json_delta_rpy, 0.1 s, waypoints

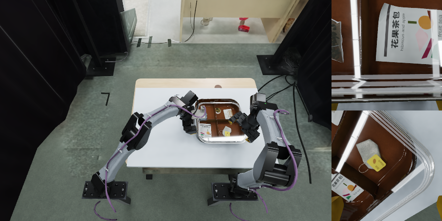R 269 -351 124, 10 8 -99, -77 -63 -13, 92. L 353 -137 34, -3 -49 -87, -100 0 3, 92. Camera -131 5 982, 51 2 -86, 1 -100 -1

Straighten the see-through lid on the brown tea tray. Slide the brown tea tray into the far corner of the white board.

{"right": {"position": {"x": -29.5, "y": -40.4, "z": 0.0}, "rotation": {"roll": -9.1, "pitch": -5.7, "yaw": 22.6}, "grip": 1.00}, "left": {"position": {"x": 11.1, "y": -79.9, "z": 10.0}, "rotation": {"roll": -16.6, "pitch": -1.2, "yaw": 1.8}, "grip": 1.00}}
